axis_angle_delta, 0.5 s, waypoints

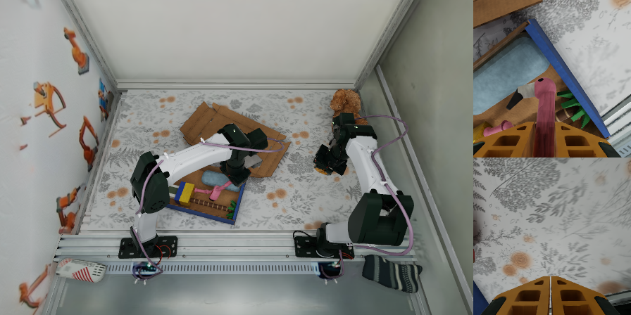R 239 -296 142, 9 15 -98, -49 -85 -18, 0. L 202 2 131, -2 0 -100, -76 -65 2, 13. Camera -179 -1 946, 50 0 -87, 0 -100 0

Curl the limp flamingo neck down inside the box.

right position: 0.0 0.0 0.0
left position: 0.6 1.5 0.4; rotation: -0.04 -0.01 1.00 26.4; gripper: 0.9
